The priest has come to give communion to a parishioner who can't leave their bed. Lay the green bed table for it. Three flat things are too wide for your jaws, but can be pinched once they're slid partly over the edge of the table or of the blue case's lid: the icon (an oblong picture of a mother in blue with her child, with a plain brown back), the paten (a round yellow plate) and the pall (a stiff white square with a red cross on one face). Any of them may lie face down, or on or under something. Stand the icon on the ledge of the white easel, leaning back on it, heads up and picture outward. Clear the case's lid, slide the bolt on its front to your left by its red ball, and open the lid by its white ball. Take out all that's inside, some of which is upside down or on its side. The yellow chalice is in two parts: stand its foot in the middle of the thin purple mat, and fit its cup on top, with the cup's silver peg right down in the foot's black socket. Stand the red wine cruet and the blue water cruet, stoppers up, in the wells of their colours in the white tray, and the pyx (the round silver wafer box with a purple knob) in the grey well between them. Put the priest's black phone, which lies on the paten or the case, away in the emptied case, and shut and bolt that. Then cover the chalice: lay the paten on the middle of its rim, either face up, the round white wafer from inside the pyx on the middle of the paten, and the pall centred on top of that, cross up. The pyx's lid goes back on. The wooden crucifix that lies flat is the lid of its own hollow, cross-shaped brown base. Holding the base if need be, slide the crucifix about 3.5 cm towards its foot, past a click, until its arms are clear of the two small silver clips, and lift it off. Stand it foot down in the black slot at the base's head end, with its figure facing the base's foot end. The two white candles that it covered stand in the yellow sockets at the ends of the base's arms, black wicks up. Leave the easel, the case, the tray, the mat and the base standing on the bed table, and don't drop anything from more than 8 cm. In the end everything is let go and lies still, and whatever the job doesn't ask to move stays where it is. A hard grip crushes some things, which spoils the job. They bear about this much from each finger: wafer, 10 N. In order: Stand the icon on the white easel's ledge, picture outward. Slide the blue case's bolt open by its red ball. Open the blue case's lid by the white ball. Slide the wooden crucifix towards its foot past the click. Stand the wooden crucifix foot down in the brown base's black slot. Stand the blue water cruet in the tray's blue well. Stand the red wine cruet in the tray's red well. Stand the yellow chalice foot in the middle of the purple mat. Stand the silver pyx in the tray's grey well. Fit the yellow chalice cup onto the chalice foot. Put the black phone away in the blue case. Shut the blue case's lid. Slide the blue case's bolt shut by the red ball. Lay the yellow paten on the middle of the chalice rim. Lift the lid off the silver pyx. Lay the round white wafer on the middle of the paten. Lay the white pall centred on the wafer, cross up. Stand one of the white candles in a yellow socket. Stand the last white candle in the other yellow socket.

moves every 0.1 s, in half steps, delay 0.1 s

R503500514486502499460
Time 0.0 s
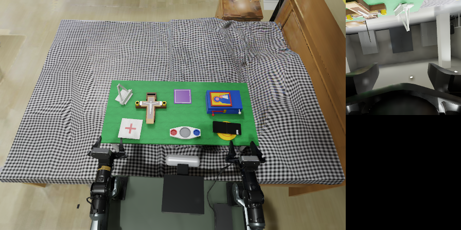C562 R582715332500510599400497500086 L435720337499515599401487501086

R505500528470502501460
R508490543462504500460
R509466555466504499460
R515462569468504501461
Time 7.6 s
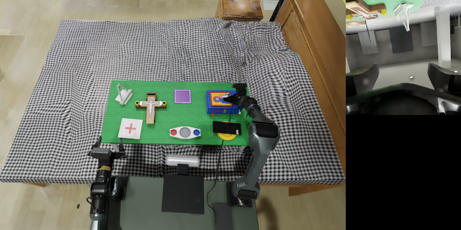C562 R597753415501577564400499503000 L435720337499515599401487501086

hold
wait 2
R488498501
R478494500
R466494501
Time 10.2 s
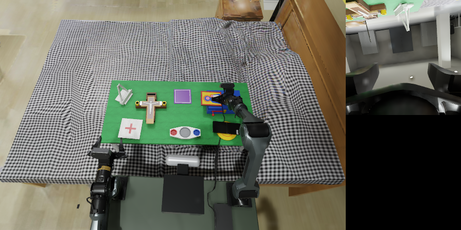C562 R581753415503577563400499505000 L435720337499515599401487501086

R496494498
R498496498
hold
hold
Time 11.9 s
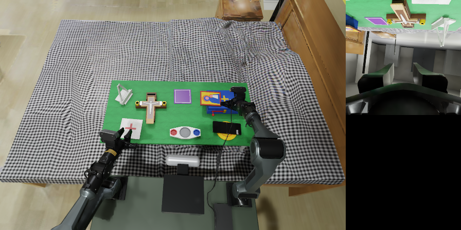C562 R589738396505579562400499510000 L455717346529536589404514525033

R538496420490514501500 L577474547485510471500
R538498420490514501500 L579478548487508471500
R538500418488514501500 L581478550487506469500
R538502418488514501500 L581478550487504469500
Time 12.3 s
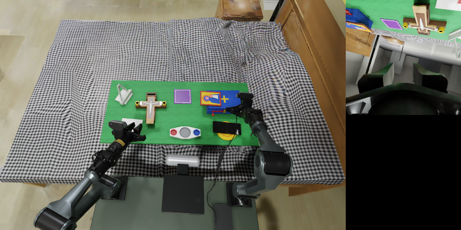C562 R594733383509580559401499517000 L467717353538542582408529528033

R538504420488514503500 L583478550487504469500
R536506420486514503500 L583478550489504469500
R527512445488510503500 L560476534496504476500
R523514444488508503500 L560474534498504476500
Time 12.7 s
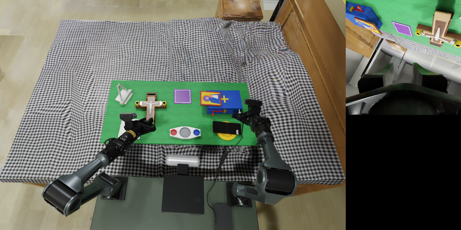C562 R600729370513581557403499524000 L479719361544547577413545522033

R526514437488508503500 L568476538495504474500
R531512425486510503500 L581476544493502471500
R523516446486508503500 L561470532498502476500
R521518444486506505500 L561470532500500476500
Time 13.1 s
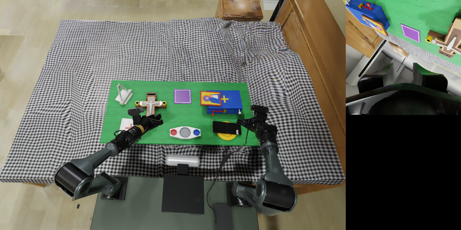C562 R604726360516582555404499529000 L488722367549548573419555518033

R524516437486506505500 L568470536497500474500
R527514425484506506500 L581472542495500468500
R519518446486504505500 L559464532499498472500
R507526473486502505500 L561464530499500472500
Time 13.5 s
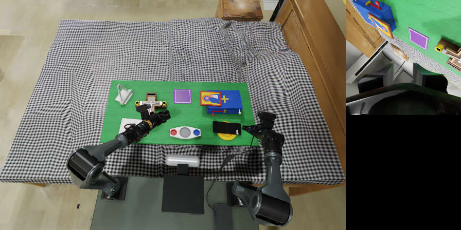C562 R608723349518582554405500532000 L498725373553548570425565513033

R501530494489502507500 L568464534501500472500
R500532500489502507500 L581466542497498466500
R500532500489502507500 L561458530501500472500
R500532500489502507500 L559456530501498470500
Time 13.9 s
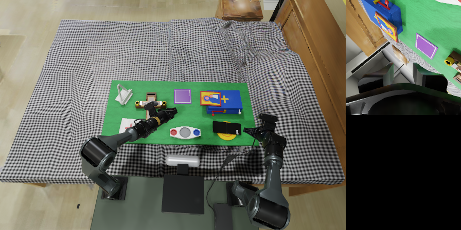C562 R608723347519583553405501532000 L508729379556547568432573506033

R500528500491502507500 L566456534501498466500
R500520500493502507500 L580458540500500464500
R500510500 L583458542498500460500
R500504500 L583456542498500460500
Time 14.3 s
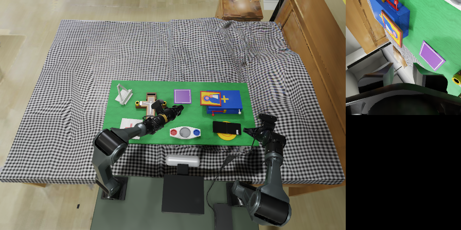C562 R608727347517585549406499533000 L517734385560544567442581498033

L580452538500498460500
L580450538500498458500
R500496502 L578448539500498458500
R500496502 L572442537500498458500
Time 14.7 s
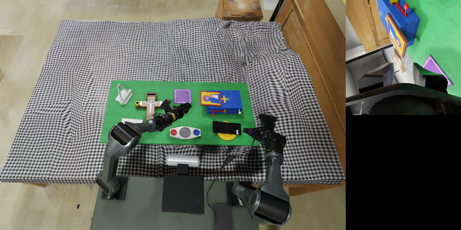C562 R608727347516586548406499533000 L529741391565540565454588490033

R500496502 L553428527505500465500
L546424522507500469500
L542418518509502471500
L542418518509502471500
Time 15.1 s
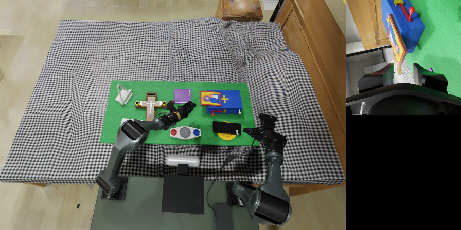C562 R608727347516586549406499533000 L536747396567537564465592483033

L538414514509502473500
L536408515512500475500
L531404513514500477500
L529400513514500479500
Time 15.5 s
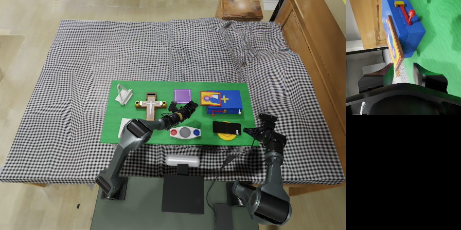C562 R608727347516586549406499533000 L540751398569536563471593480033

L527398513512500477500
L527396513512500477500
L527394513514500477500
L523392510516500480500
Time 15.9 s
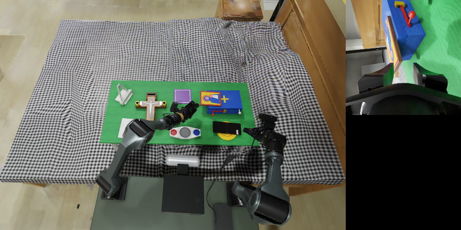C562 R608727347516586549406499533000 L542754399570534563474594477033

L521388506516502482500
L519384506516502482500
L517384508516500482500
L517384506517500484500
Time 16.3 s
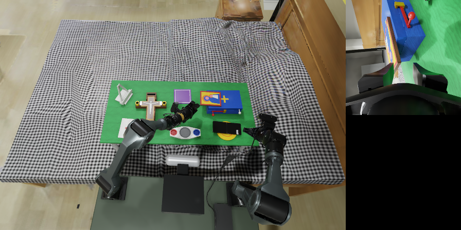C562 R608727347516586549406499533000 L542754399570534562475594477033

L517384506517500484500
L513392507517500484500
L509410507513500489500
L504438504509500491500
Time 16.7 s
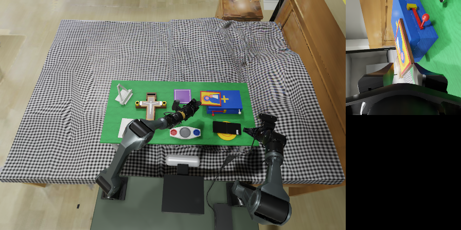C562 R608727347516586549406499533000 L544746400572528563479596481033

L500468502506500495500
L500490500
hold
hold
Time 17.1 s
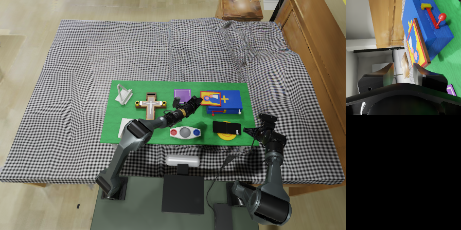C562 R608727347516586549406499533000 L545740400573524564482597484033

hold
L500522500498500502500
L500544500
L500564500496500504500
L500578500494500505500
L500562498494500505500
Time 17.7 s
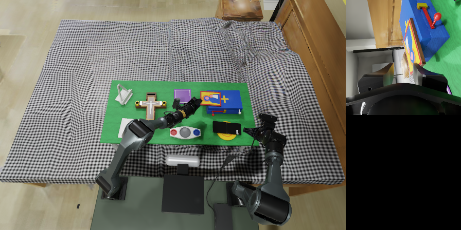C562 R608727347516586549406499533000 L545745400573525564481597484033

L507548505
L515538513498500502500
L515530513
L515522513
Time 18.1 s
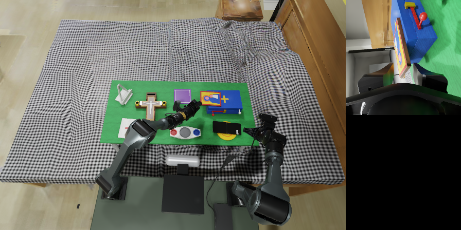C562 R608727347516586549406499533000 L546751401572526564480597483033

L516518515
L516516515
L511518509494500505500
L511518507494500505500
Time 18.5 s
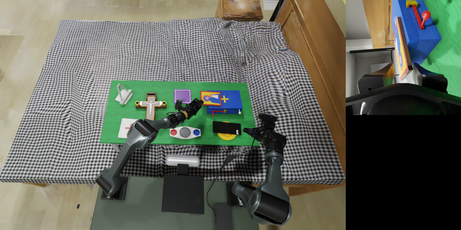C562 R608727347516586549406499533000 L548751404572525564481597484033

L511518507
L513516509
L513516509
L511514507
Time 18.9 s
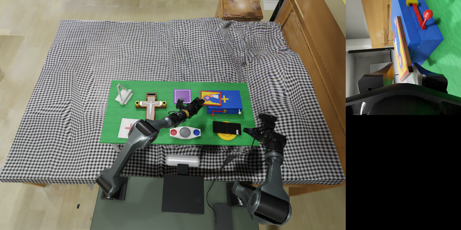C562 R608727347516586549406499533000 L550752405572526564480597483033

L506514503
L504514500
L502514498
L502514498
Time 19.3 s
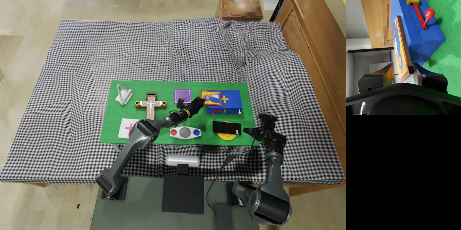C562 R608727347516586549406499533000 L551752406572526564480596482033

L502514498
L502512498
L500508498
hold
hold
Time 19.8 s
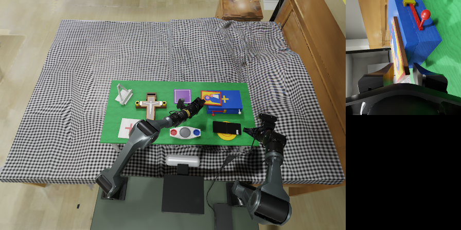C562 R608727347516586549406499533000 L551754406572528564479596481033

hold
L500500500500500500467
L500500500500500500467
L500500500500500500481
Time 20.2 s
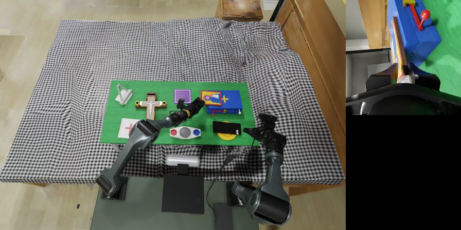C562 R608727347516586549406499533000 L551754406572528564479596482015

L498504500500500500489
L498506498498500502489
L498506498498500502489
L498494498
L498482498
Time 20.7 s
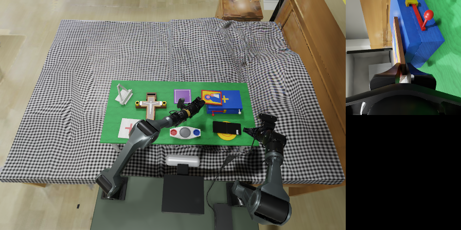C562 R608727347516586549406499533000 L551753406572527564480596482011

L498472498
L496468498
L496470496
L496468496
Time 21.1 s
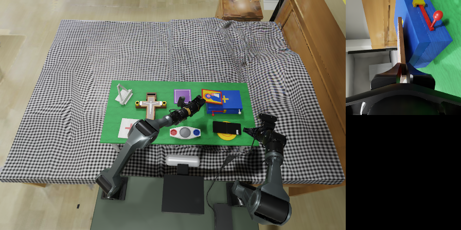C562 R608727347516586549406499533000 L552748406572527564480596482009

L496460498
L498454500
L500460500
L500470502
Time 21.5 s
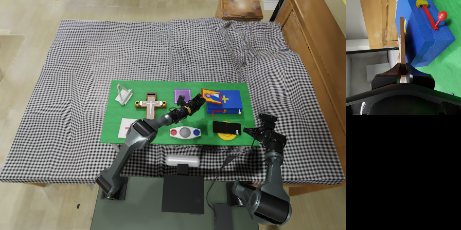C562 R608727347516586549406499533000 L551745406571530563478595480008

L500478502
L500478502
L500480502
L500478502
L500480502
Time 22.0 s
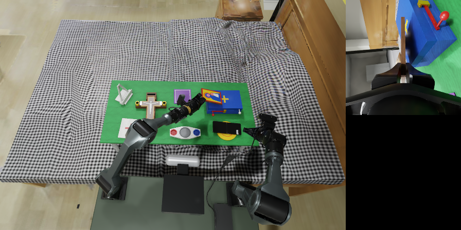C562 R608727347516586549406499533000 L551744406571530563477595480008

L500482502
L500486502
L500490502
L500494502
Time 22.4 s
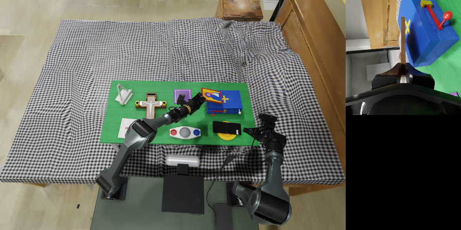C562 R608727347516586549406499533000 L551743406571530563478595480008

L500496502
L500496502
L502496500
L502496500
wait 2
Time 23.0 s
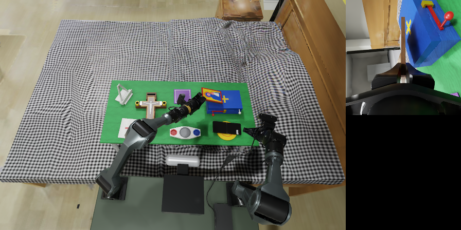C562 R608727347516586549406499533000 L551742406572529563478596481008

hold
L486478501507498507493
L472456505514496517493
L448440507519494528493
L431438509520490538493
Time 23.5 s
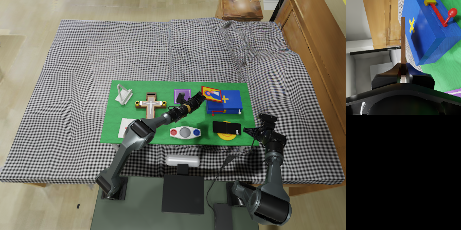C562 R608727347516586549406499533000 L550737405571528565474596486008

L417454510514490543493
L411472513510490545493
L429492509506494536493
L428502507504496536493
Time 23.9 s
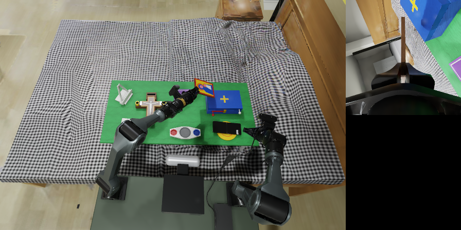C562 R608727347516586549406499533000 L538725407562534571457590495008

L422504506502496538493
L428508505500496536493
L422508508500498536493
L418512506498500536493
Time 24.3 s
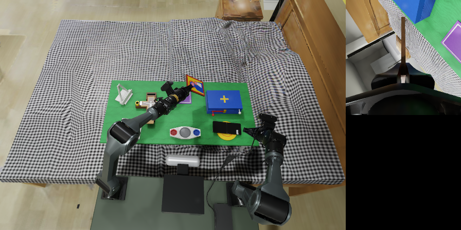C562 R608727347516586549406499533000 L526721408554541573443582497008

L418516504496500537493
L414520504496502539493
L412522505494504539493
L410526505494506539493
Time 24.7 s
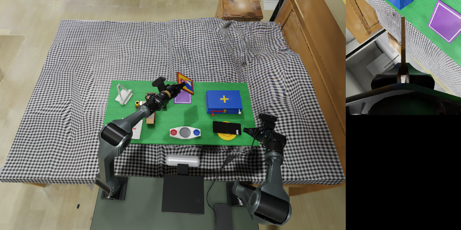C562 R608727347516586549406499533000 L513718410547548574430572498008

L408530505490508537493
L410532503487508533493
L410534501487510533493
L412538501485510532493
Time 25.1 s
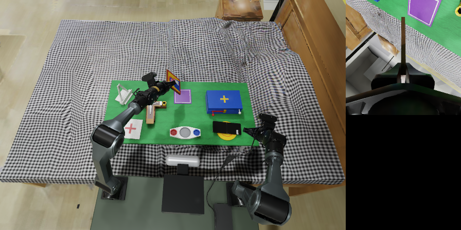C562 R608727347516586549406499533000 L498717412540555573419559500008

L413540498485512530493
L415542498482512526493
L415540498482514524493
L417538498484516520493
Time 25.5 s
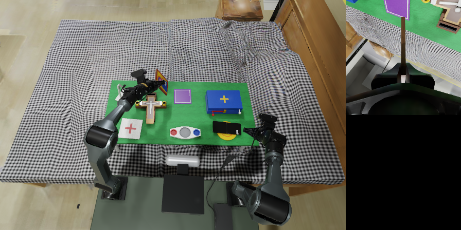C562 R608727347516586549406499533000 L483717413535562570412547503008

L419536498484518518493
L421538498483520516493
L423540496483520514493
L425544495483522510493
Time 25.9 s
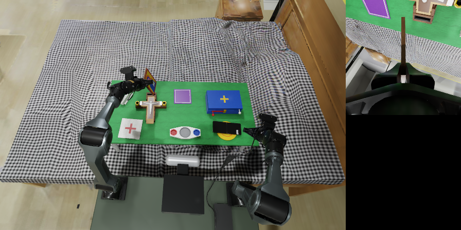C562 R608727347516586549406499533000 L467717415533567567408537509008

L429548493483524508493
L431554495482526504493
L435560492482528502493
L437562492484530498493
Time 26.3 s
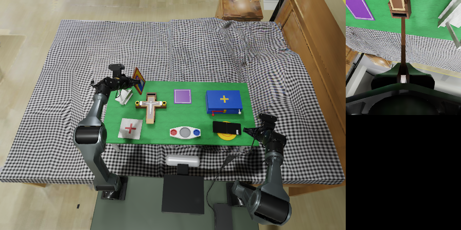C562 R608727347516586549406499533000 L451718416533569564406529517008

L447560489485532493493
L459556488487532491493
L475550486487530489493
L502542484486524485493
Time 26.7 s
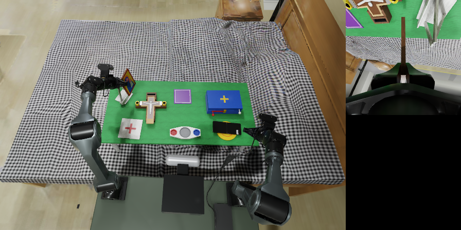C562 R608727347516586549406499533000 L436721417536570561407524527008

L512540483486524483493
L516540482488524481493
L514540483488524481493
L514538483488522479493
